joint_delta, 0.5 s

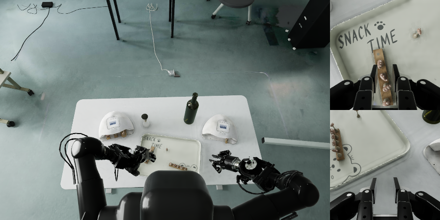R joints 68 -64 -29 97 68 9 -14, 312 -263 93, 37 53 -76, 82 -58 0, 29. L joints -89 17 37 -101 -127 -4 -29, 355 95 63, 39 -27 -88, -55 -84 1, 25. Camera 13 0 1235, 47 1 -88, 2 -100 0

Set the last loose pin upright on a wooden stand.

R500500500500500500500501 L504414497599592524599501
